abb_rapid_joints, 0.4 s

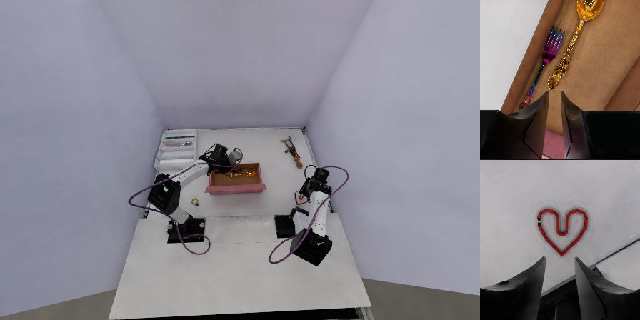R joints -28 45 35 -54 3 8, 139 -384 97, 36 -25 -90, -60 -80 -2, 36. L joints -35 92 63 -25 14 24, 307 61 114, 34 -52 -78, -88 -48 -7, 14. Camera -167 16 957, 54 -3 -84, -3 -100 1
T_ROB_R: MoveAbsJ [-28.2,45.3,34.6,-53.5,3.3,8.1], vmax, fine, tool0;
T_ROB_R: g_MoveTo 35.8;
T_ROB_L: MoveAbsJ [-35.4,92.2,63.3,-24.9,13.8,23.5], vmax, fine, tool0;
T_ROB_L: g_MoveTo 13.9;

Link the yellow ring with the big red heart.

T_ROB_R: MoveAbsJ [-27.6,44.2,28.2,-44.7,5.1,8.8], vmax, fine, tool0;
T_ROB_R: g_MoveTo 35.9;
T_ROB_L: MoveAbsJ [-29.7,83.6,57.9,-35.0,8.5,8.7], vmax, fine, tool0;
T_ROB_L: g_MoveTo 19.9;
